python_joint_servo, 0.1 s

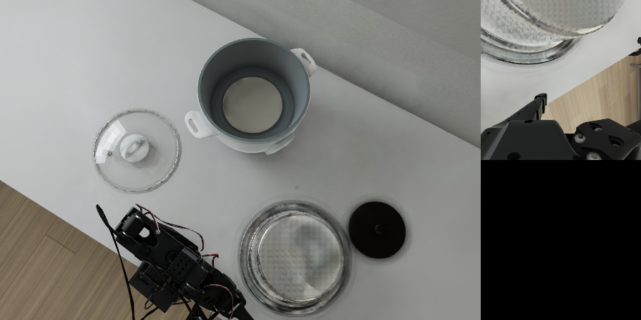R joints 88 -62 66 53 -10, 3 -166 86, 1 -57 -82, -14 -81 57, 85. Camera 65 -112 891, 19 15 -97, 61 -79 0
arm.servo_j([1.530, -1.076, 1.143, 0.929, -0.167])
arm.gripper.move(0.085)

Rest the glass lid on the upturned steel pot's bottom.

arm.servo_j([1.446, -1.133, 0.896, 1.160, -0.150])
arm.gripper.move(0.053)
